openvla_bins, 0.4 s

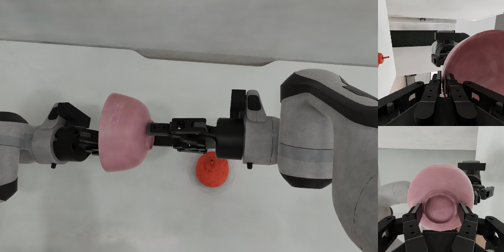R -57 17 717, -100 -5 9, 7 34 94, 56. L -123 37 790, 95 -1 -31, -30 -35 -89, 6. Camera 951, 0 -34 -94

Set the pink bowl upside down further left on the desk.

127 128 128 128 128 127 52 129 129 127 128 129 128 116
